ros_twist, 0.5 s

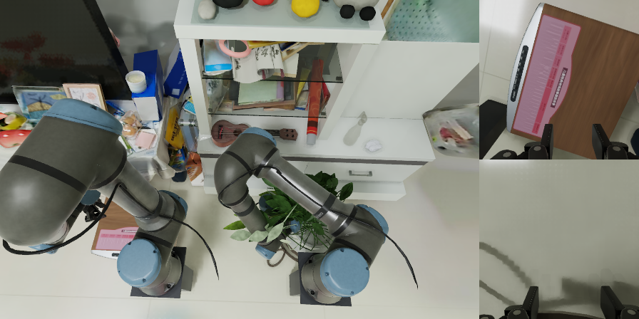R 231 -166 36, -20 -20 -96, 98 0 -20, 60. L 207 544 399, -2 -12 -99, 94 32 -6, 40. Camera -87 2 1426, 47 2 -88, 4 -100 0

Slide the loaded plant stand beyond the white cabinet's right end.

right_twist: {linear: {x: -0.001, y: -0.058, z: 0.000}, angular: {x: 0.00, y: 0.00, z: 0.00}}
right_gripper: {position: 0.060}
left_twist: {linear: {x: 0.000, y: 0.000, z: 0.000}, angular: {x: 0.00, y: 0.00, z: 0.00}}
left_gripper: {position: 0.040}
